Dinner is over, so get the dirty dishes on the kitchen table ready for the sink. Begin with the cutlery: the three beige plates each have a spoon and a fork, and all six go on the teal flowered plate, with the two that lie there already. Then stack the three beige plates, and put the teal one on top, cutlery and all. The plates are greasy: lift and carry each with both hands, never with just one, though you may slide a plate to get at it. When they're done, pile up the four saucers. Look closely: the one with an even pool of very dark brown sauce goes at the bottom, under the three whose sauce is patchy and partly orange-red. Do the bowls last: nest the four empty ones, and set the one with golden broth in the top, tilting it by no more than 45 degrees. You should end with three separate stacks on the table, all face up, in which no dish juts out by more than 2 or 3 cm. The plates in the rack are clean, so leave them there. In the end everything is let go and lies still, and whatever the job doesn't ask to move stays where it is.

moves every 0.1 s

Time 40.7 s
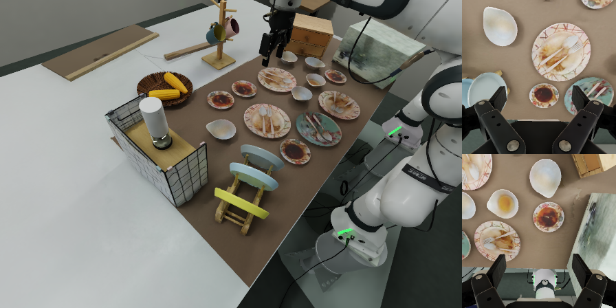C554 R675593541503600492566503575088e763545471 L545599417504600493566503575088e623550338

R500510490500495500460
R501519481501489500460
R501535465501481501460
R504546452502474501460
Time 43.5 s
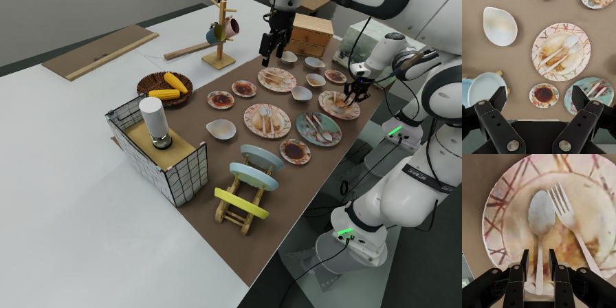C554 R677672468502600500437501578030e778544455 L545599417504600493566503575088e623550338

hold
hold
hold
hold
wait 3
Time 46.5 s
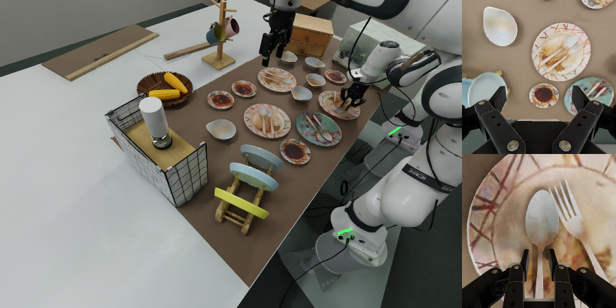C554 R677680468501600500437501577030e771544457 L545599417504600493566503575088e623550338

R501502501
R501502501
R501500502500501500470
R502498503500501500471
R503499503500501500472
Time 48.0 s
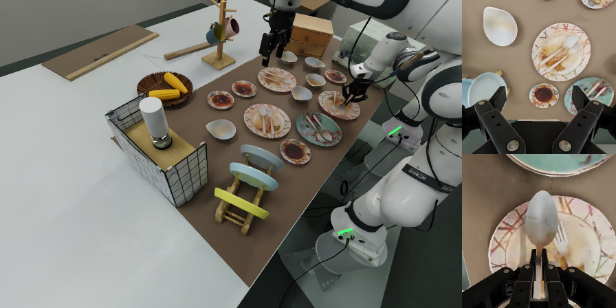C554 R666667458498600502422498563010e772544455 L545599417504600493566503575088e623550338

R437494442499466497491
R434498443499465497491
R433499444498465496491
R432498444498465496491
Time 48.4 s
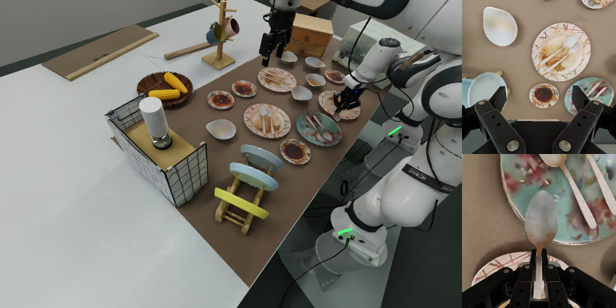C554 R649667441498600502406497533010e756546457 L545599417504600493566503575088e623550338

R432496444499465496491
R435497446499467497491
R438499449499469497491
R456511465499478497491
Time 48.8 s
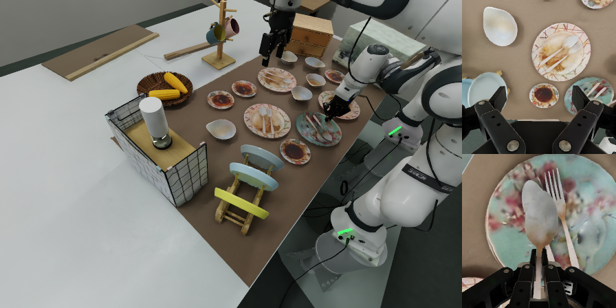C554 R632668426498600501400498503010e739552458 L545599417504600493566503575088e623550338

R472523480500487497491
R485524492500493497491
R492519496500495498491
R492507497500496500491
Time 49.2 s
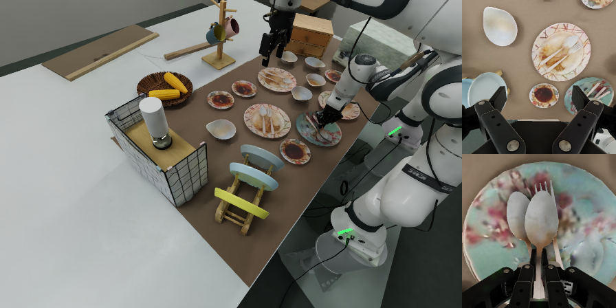C554 R628676423501600500400501496010e730557459 L545599417504600493566503575088e623550338

R494501497500497500491
R496500498
R496500498
R496500498
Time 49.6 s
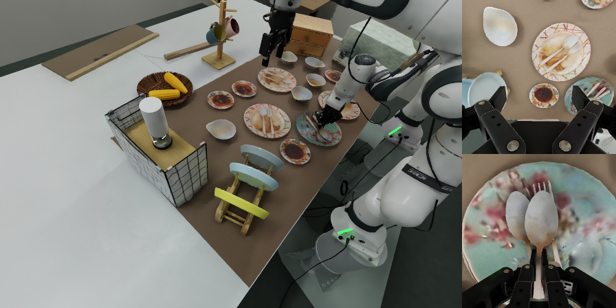C554 R628676423501600500400501496010e729558459 L545599417504600493566503575088e623550338

R496500498
R496500498
R498500498
hold
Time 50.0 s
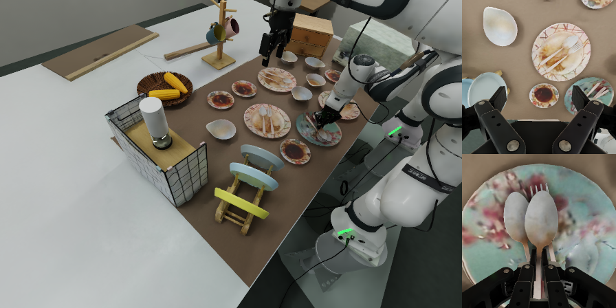C554 R627676422500600500400500494010e729558458 L545599417504600493566503575088e623550338

hold
R501497501
R500495501
R500494501
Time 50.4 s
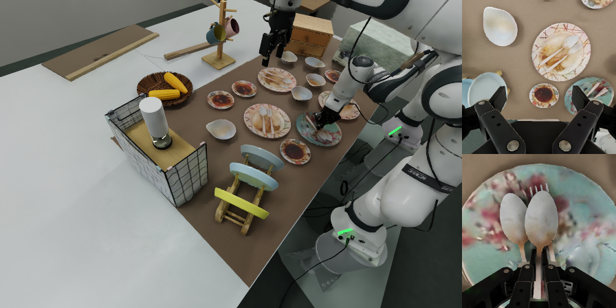C554 R626677422501600500400501494010e728559458 L545599417504600493566503575088e623550338

R501495501
R502496501
R503497501
R503498501
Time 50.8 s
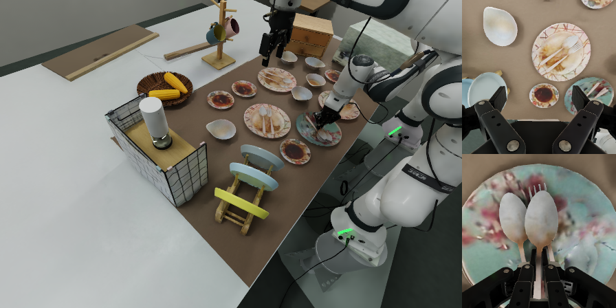C554 R626676422501600500400501494010e728559458 L545599417504600493566503575088e623550338

R503498501
R503498501
R502499500
R502500500
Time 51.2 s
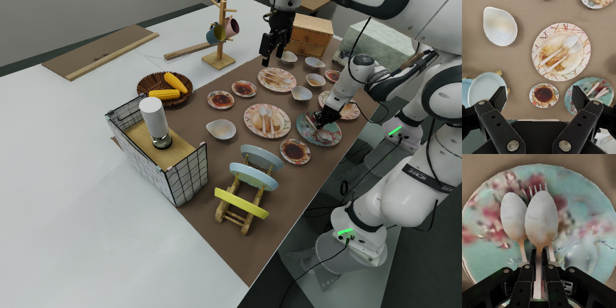C554 R626676422501600501400501494010e728558458 L545599417504600493566503575088e623550338

R502501500
R502501500
R502501500
R502501500500500500514
R502501500500500500512
